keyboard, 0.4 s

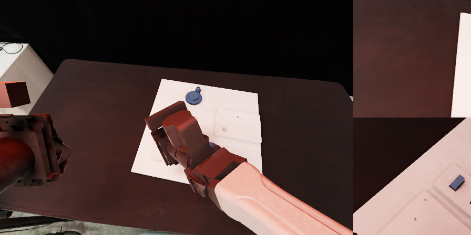R -15 482 194, -41 67 62, 83 0 55, 32. L -215 315 112, -2 67 74, 100 1 2, 23. Camera 528, 1 85 53, 100 -1 0

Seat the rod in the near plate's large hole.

R> a3 r33 w5 i4 j3 x2
